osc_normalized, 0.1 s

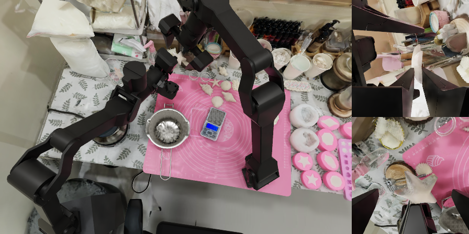R 418 -150 166, 8 31 -95, -85 -47 -23, 86. L 409 -132 165, 61 -77 -20, 8 31 -95, 6. Camera 29 -50 742, 31 -7 -95, -24 -97 -1

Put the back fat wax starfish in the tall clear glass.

[0.008, -0.060, -0.016, -0.006, -0.008, 0.010, -1.00, -0.040, 0.054, 0.006, 0.005, 0.004, -0.001, 1.00]
